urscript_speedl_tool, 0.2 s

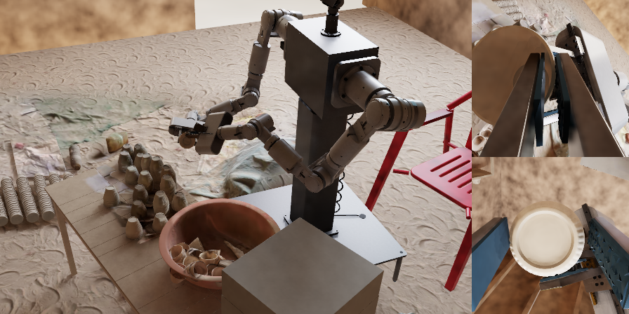R -183 1088 1697, 3 -20 -98, 98 19 -1, 53. L -171 1052 1688, -68 41 61, 35 -55 76, 6. Camera 1346, 0 56 83, 100 0 0

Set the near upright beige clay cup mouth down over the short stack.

speedl(in_tool([0.006, -0.005, -0.004, 0.01, 0.01, 0.01]), a=5) # right
rq_move(162) # right
speedl(in_tool([-0.001, -0.001, 0.000, 0.00, 0.00, 0.00]), a=5) # left
rq_move(255) # left
